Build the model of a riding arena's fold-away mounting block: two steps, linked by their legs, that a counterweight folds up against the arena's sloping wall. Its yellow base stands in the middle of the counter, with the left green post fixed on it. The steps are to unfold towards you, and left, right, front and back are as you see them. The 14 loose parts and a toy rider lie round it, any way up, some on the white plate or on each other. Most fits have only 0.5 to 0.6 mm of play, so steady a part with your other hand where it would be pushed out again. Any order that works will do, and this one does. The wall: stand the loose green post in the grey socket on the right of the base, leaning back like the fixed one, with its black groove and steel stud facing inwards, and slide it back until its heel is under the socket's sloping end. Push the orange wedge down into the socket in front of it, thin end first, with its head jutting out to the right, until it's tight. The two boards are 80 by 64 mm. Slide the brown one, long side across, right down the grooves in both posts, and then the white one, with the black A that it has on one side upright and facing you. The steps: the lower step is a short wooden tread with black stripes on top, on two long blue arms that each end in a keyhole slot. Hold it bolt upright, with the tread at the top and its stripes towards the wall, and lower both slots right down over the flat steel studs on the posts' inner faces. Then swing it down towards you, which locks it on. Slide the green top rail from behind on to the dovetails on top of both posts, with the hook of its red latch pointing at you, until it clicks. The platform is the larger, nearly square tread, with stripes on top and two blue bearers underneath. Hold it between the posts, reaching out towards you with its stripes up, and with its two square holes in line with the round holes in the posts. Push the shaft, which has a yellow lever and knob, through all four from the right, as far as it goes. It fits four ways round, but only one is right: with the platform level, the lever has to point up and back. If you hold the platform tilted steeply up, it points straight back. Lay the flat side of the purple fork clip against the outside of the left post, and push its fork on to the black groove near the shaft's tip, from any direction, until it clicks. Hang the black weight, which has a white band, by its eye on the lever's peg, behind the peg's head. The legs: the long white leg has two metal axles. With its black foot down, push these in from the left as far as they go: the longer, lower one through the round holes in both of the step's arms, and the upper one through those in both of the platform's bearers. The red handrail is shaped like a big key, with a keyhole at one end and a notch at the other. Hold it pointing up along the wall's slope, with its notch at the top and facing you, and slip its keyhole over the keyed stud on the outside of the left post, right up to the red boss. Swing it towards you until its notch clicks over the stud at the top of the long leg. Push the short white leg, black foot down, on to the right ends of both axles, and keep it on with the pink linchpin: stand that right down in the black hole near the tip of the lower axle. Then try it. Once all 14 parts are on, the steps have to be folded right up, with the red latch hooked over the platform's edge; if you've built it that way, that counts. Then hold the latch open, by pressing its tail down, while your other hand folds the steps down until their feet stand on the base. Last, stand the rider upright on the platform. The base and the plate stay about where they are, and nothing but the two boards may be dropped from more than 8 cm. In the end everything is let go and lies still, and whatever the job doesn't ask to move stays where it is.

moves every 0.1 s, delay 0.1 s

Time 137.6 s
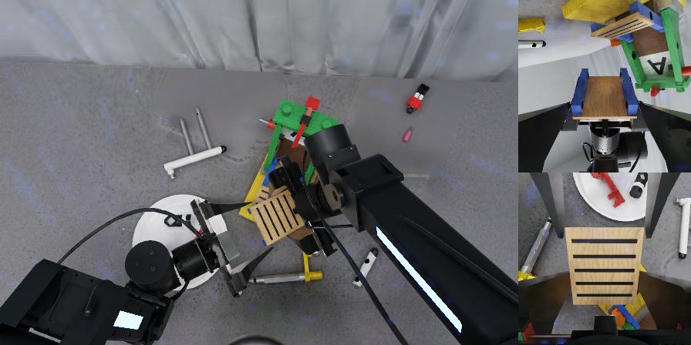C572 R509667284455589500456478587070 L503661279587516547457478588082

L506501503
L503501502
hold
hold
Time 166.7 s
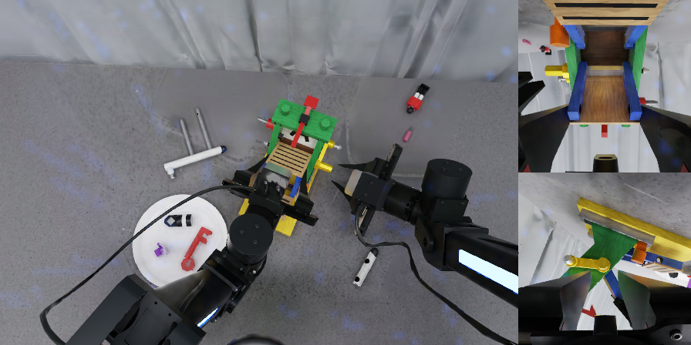C572 R535670304427546551464538415031 L513662308539526588409501540070

L503493508
L503494508
L503495508
L503496507
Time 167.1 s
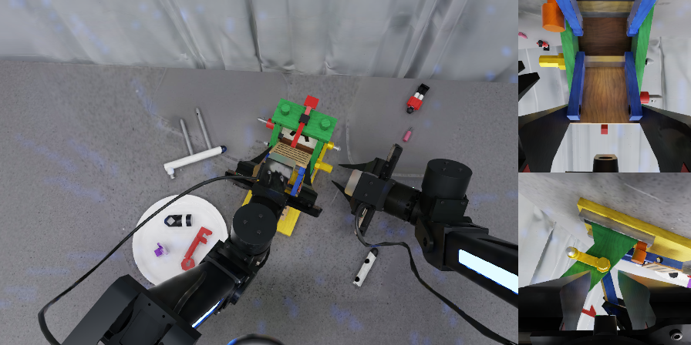C572 R535670304427546551464538415031 L515659311539526588409501540070

L502497505
L502498505
L502498506
L502499506
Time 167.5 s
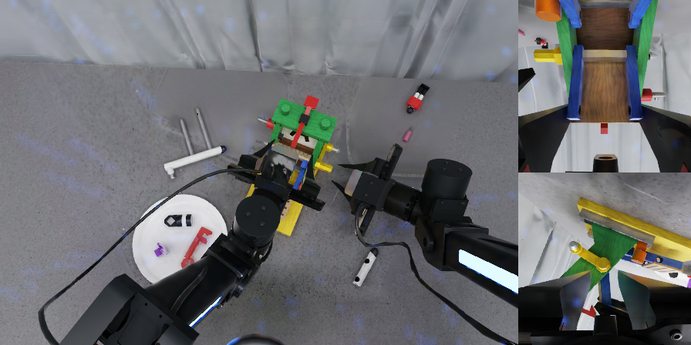C572 R535670304427546551464538415031 L516658314539526588409501540070

L501500504
L500501502
hold
hold
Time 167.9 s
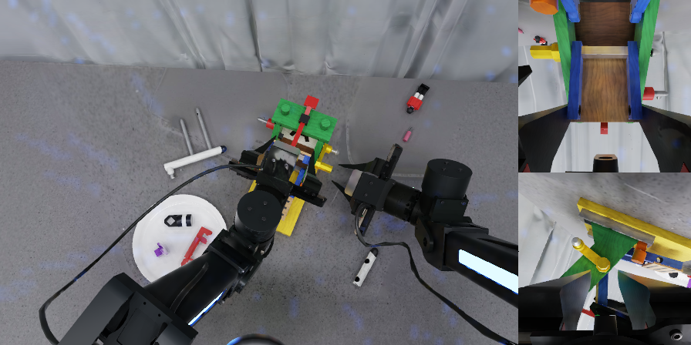C572 R535670304427546551464538415031 L516658314539526588409501540070

hold
L500501502
L501500503
L501500503
L501501503
L501501503
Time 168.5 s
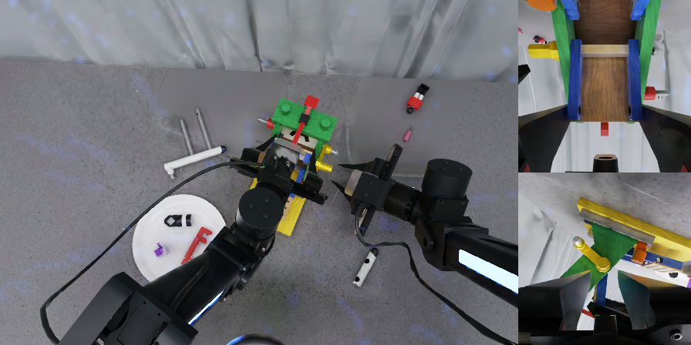C572 R535670304427546551464538415031 L517657316539526588409501540070

L501501503
L501501503
L501501503
L500501502
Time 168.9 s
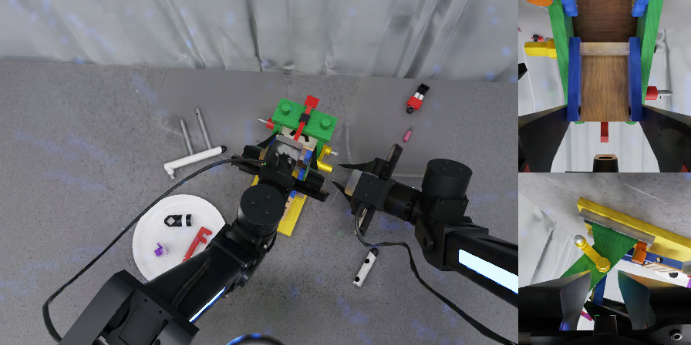C572 R535670304427546551464538415031 L517657317539526588408501540070

hold
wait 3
L500501500
L500501501
hold
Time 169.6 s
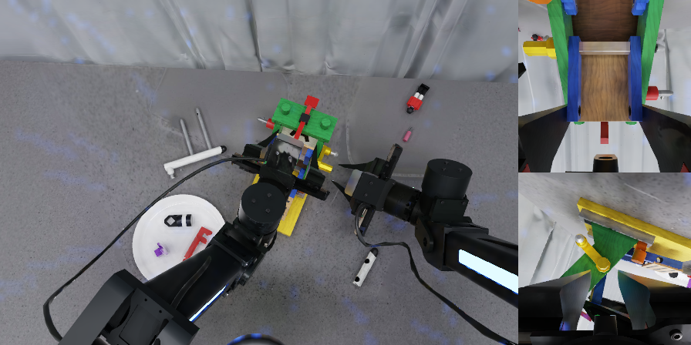C572 R535670304427546551464538415031 L517657317539526588408501540070

hold
hold
hold
R500491497496502503469
R500482493492503505469
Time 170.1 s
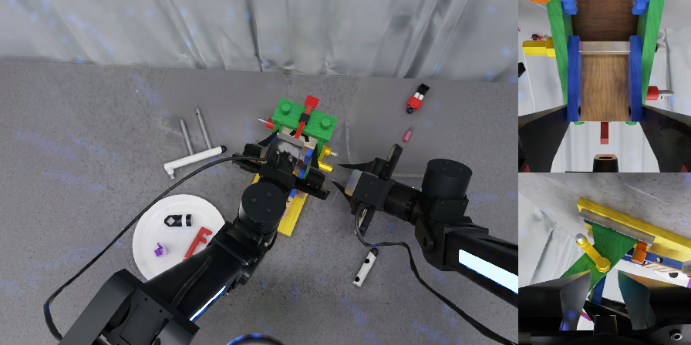C572 R535669303427546551463537415018 L517657317539526588408501540070

R500480498483506510482
R500484504477507514500
R501487510470510517500
R500487513466511519500
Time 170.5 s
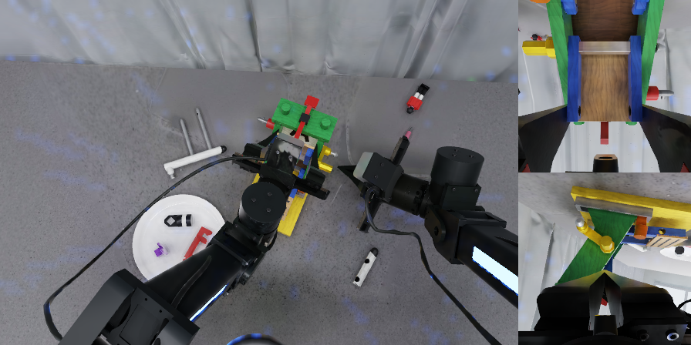C572 R535660307424547545451504413000 L517657317539526588408501540070

R500488515464512519500
R500489514463512519500
R500489514463512518500
R500488514462512518500
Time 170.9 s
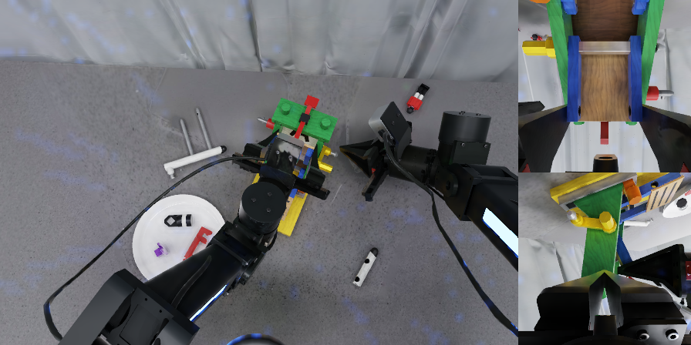C572 R535655313420548536444462426000 L517657317539526588408501540070

R501488514462512517500
R501488513462513516500
R501489512462513516500
R501490513462513515500
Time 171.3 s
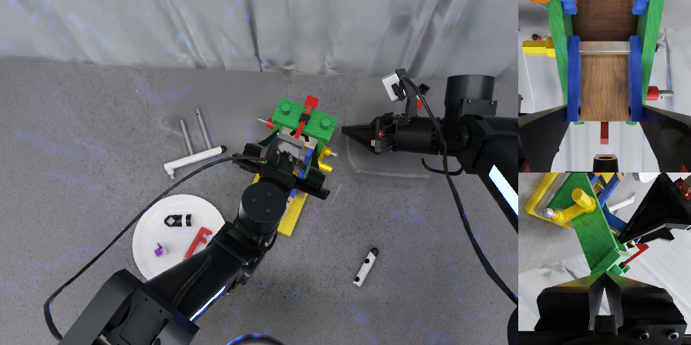C572 R535649320415546526447422467000 L517657317539526588408501540070

R501492513462512515500
R501494513463512514500
R501501514467511513500
R501507517471511511500
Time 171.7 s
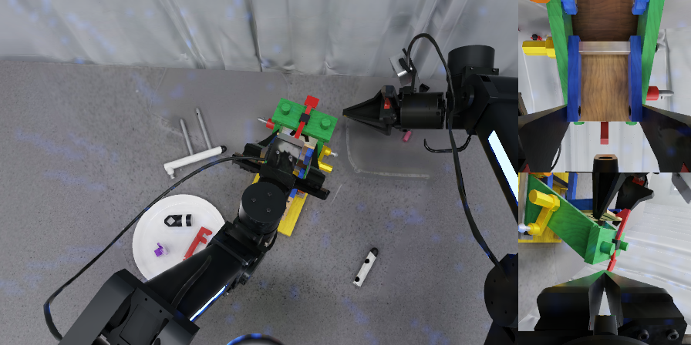C572 R535647326412543519457410506000 L517657317539526588408501540070

R498515516480508508500
R495518514487505506500
R489515506494502503500
R483510500
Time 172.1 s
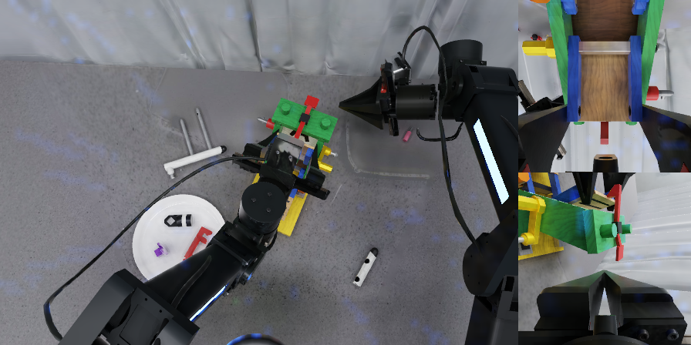C572 R534653331410540518466410528000 L517657317539526588408501540070

R487504499
R495500502
R501500503
R502501502
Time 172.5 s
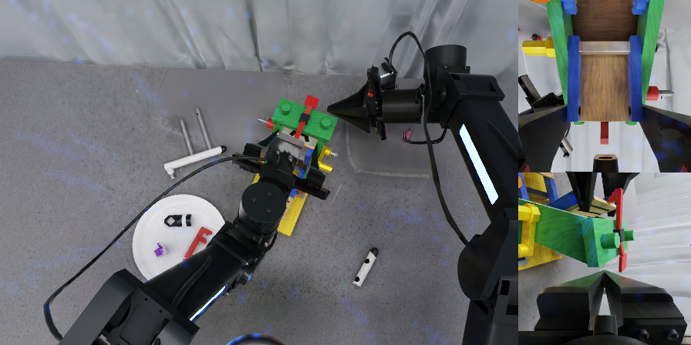C572 R530653330410539517466410527000 L517657317539526588408501540070

R502501502
R502501502
R501502501
R500503500
R500502500
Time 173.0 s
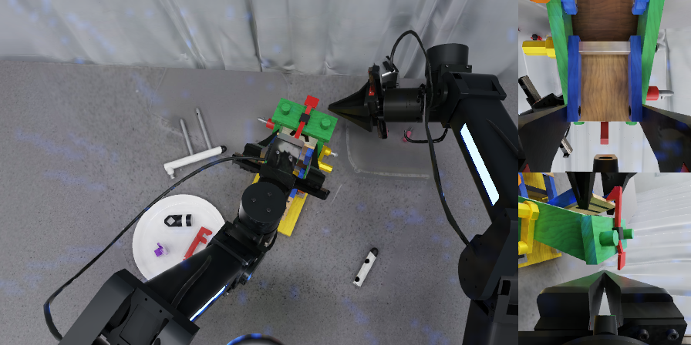C572 R530653330410539518466410527000 L517657317539526588408501540070

hold
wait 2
R499501498
R498501496
R497500494
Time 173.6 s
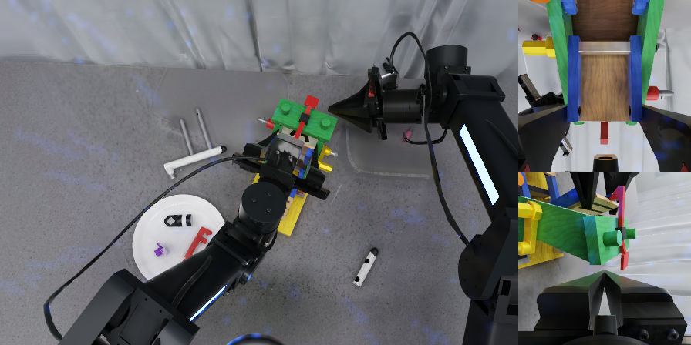C572 R530655329410540518466410528000 L517657317539526588408501540070

R497497495
R494497494
R492498493499499501500
R493498496
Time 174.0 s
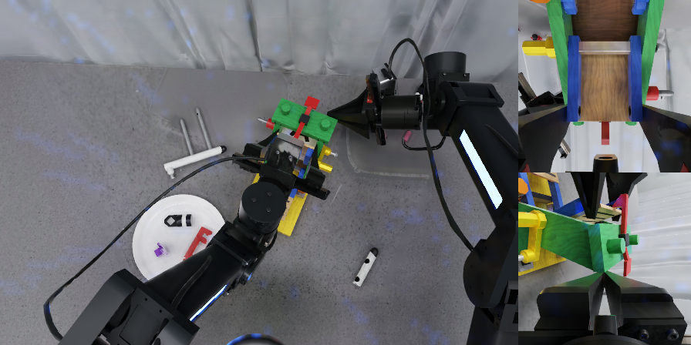C572 R530655328410540518465410527000 L517657317539526588408501540070

R494497496
R498497499500500501500
R500497501
R499497501
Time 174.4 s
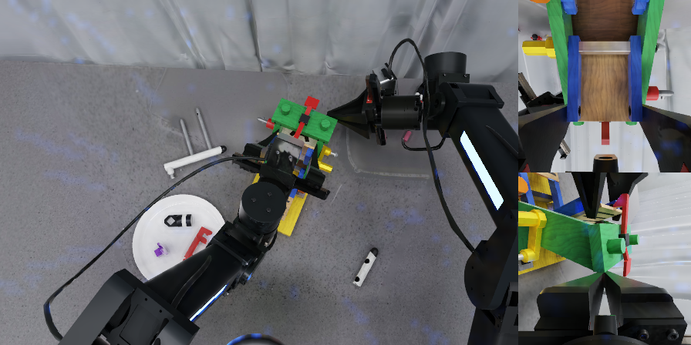C572 R530654328410540519465410527000 L517657317539526588408501540070

R500498502
R501499504
R502499506
R503498506
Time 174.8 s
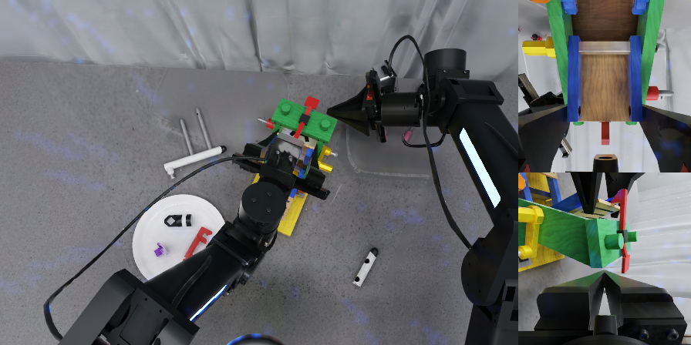C572 R530654330410540518465410527000 L517657317539526588408501540070

R502498502
hold
R499498499
R499498499
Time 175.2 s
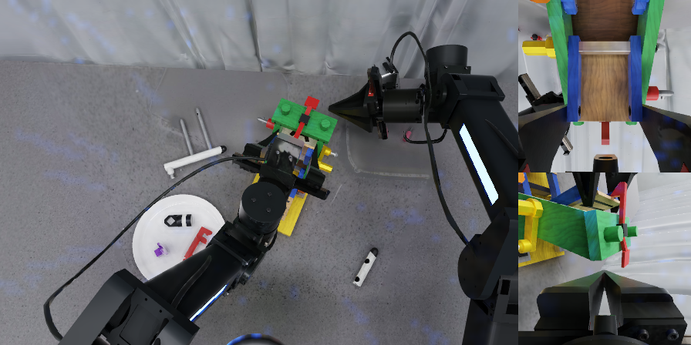C572 R531654331410540518465410527000 L517657317539526588408501540070

R499498499
hold
hold
hold
hold
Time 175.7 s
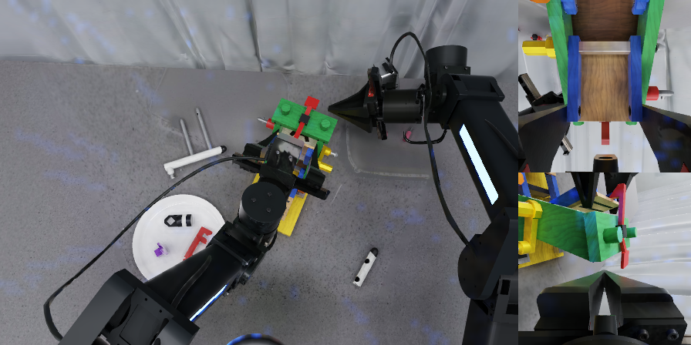C572 R530654330410540518466410527000 L517657317539526588408501540070

L501500501
L501500502
hold
hold
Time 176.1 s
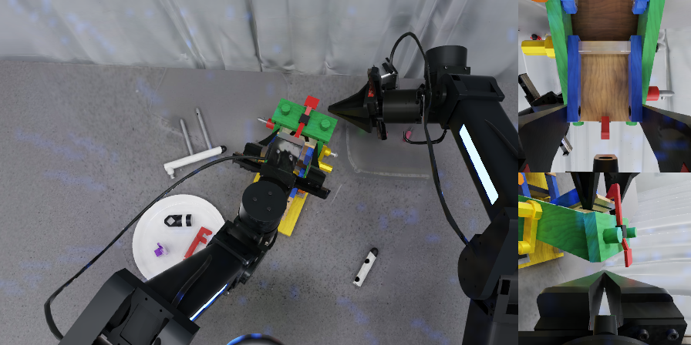C572 R530654330410540518466410527000 L517657318539527588408501540070

hold
hold
L501500500500500500514
L501500500500500500513
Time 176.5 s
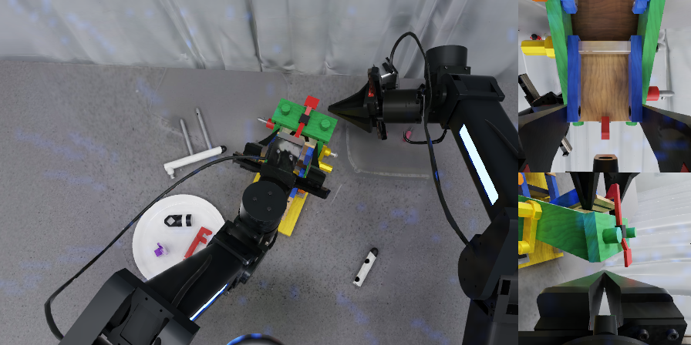C572 R530654330410540518466410527000 L517658317539528588408501540074

L500497500501500499509
L500493501
L501494501
L500496501
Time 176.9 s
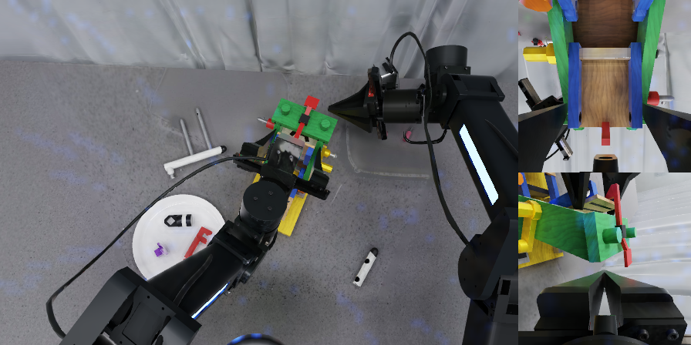C572 R530654330410540518466410527000 L518658317539528588409501540083

L500497501
L500498500
L497497494
L495496489
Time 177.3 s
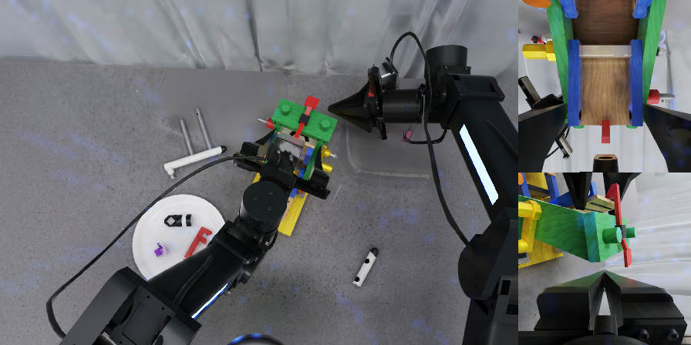C572 R530654330410540518466410527000 L517658317539527588409501540083

L495494488
L497494491
L496496493
L496497494
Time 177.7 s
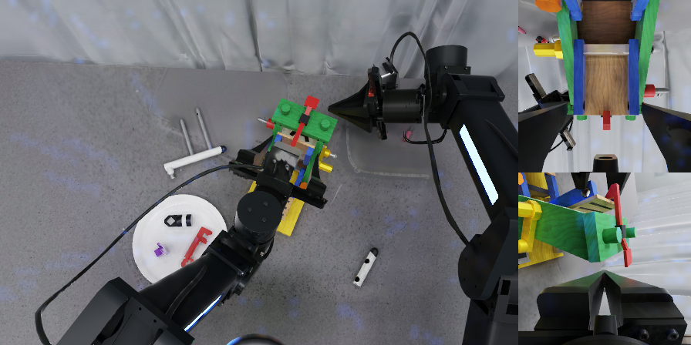C572 R530654330410540518466410527000 L516657313540527588409501541083

L496497494
L496496494
L496496494
L498497496
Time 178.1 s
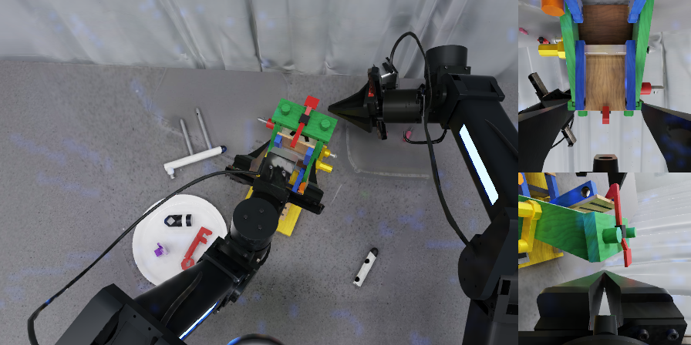C572 R530654330410540518466410527000 L515656310540527588409501541083

L499497499
hold
hold
hold
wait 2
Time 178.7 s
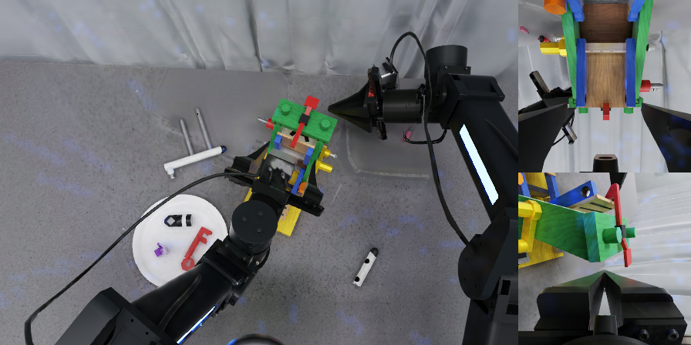C572 R530654330410540518466410527000 L515655310540527588409501541083

hold
hold
R510499502501501500500 L490502498498499502500
R520498503 L480504497496498503500
R525511492503501500500 L465507502492496505500
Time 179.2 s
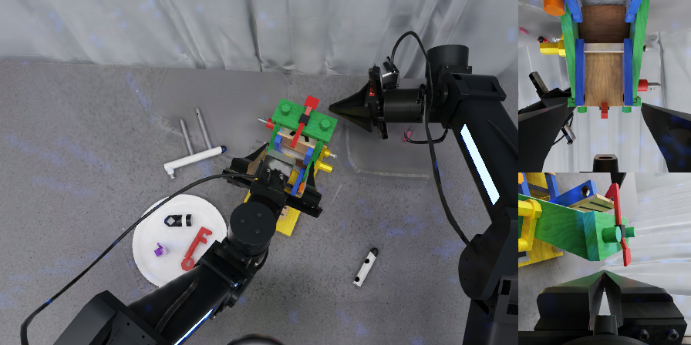C572 R533652331410539519466409525000 L511655309538529588408500540083

R524527478503502501500 L455509506488495507500
R517535464505502501500 L444508505486493507500
R513532458508502502500 L439507501485492506500
R508524458509501502500 L437503496485491504500
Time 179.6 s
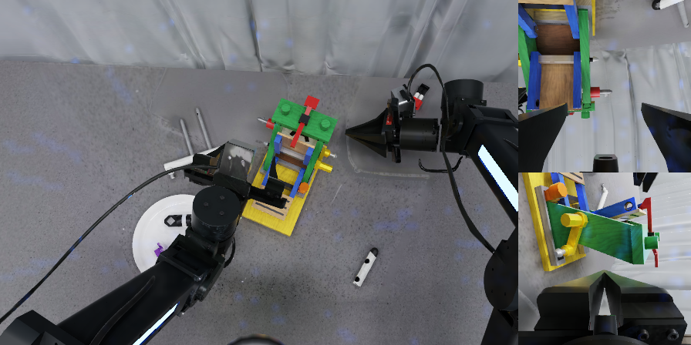C572 R541666316410536523469408524000 L487657311524546585404499528083

R505519460509501501500 L436499492485491503500
R497513472507501500500 L438493485487490501500
R492508484506501500500 L440490481488489500500
R486505497503500500500 L444485476490489498500
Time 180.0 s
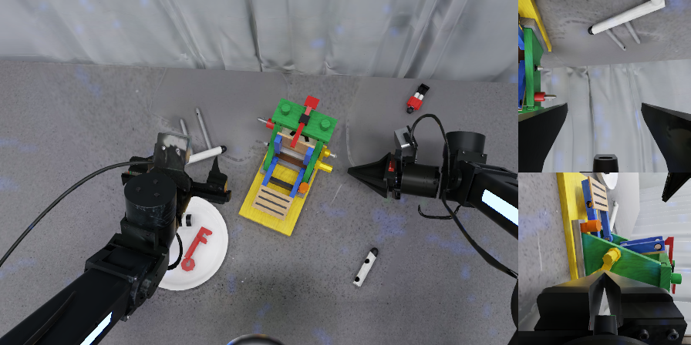C572 R541671305410534526470406518000 L466653306513557581401500515083

R482503505 L446482473491489497500
R488502506 L450479467493489497500
R496503503 L453477463494490497500
R502504501 L459476458496490497500
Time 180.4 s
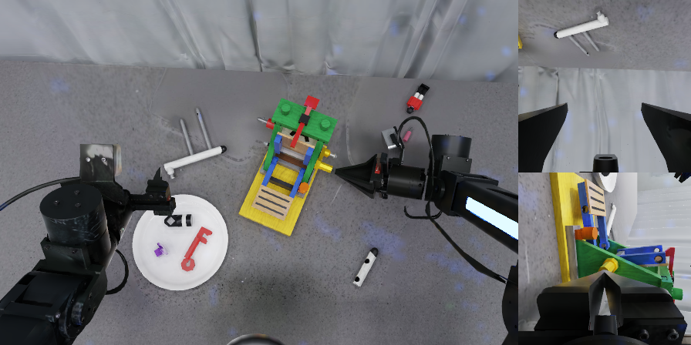C572 R536671306409532526471406516000 L443642292501563578400505497083

R502504500 L463475455497491498500
R502504500 L470476451498492499500
R502503500 L474476448499493500500
R502502500 L483481449500495501500
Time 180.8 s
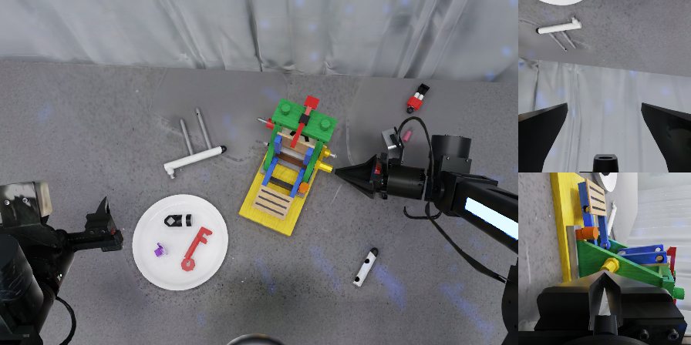C572 R536671306409533526470406517000 L433632276493562578401506486083

L489485452500497502500
L494490458500500503500
L496492462500501504500
L499495470499502504500
